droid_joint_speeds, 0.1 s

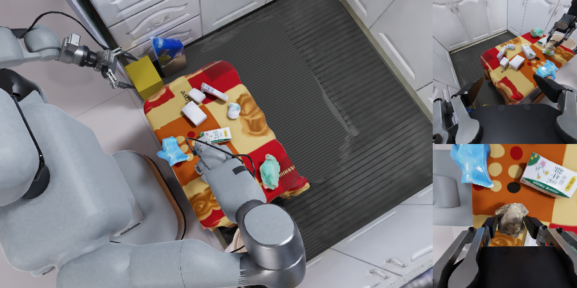R joints 42 69 -115 111 77 -30 -6, 315 -58 597, -2 13 -99, 100 6 -2, 55. L joints 149 -46 -78 -126 -42 0 30, 252 330 728, 65 -43 -62, -55 -83 0, 100. Camera 269 -211 1700, 10 18 -98, 87 -50 0

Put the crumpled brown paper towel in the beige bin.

[0.24, -0.03, -0.35, 0.01, 0.51, 0.14, 0.20, 0.56, 0.00, 0.00, 0.00, 0.00, 0.00, 0.00, 0.00, 0.00]
